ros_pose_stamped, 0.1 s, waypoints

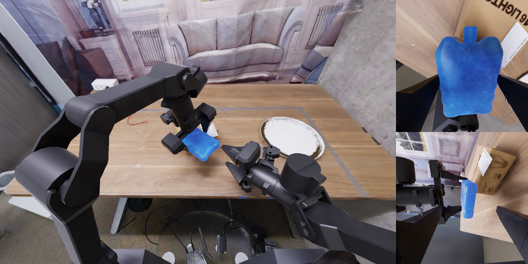R 270 -57 155, 69 70 -16, 2 -24 -97, 86. L 348 38 141, 9 -20 -98, 71 -67 20, 85. Camera 8 23 542, 69 1 -73, 0 -100 -1
right_pose: {position: {x: 0.2705, y: -0.0570, z: 0.1551}, orientation: {x: -0.728, y: 0.223, z: -0.300, w: 0.575}}
right_gripper: {position: 0.0860}
left_pose: {position: {x: 0.3476, y: 0.0375, z: 0.1415}, orientation: {x: 0.914, y: 0.390, z: 0.000, w: 0.109}}
left_gripper: {position: 0.0846}

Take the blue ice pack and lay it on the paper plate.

right_pose: {position: {x: 0.2727, y: -0.0514, z: 0.1520}, orientation: {x: -0.714, y: 0.230, z: -0.293, w: 0.593}}
left_pose: {position: {x: 0.3502, y: 0.0327, z: 0.1428}, orientation: {x: 0.916, y: 0.386, z: 0.002, w: 0.108}}
left_gripper: {position: 0.0661}
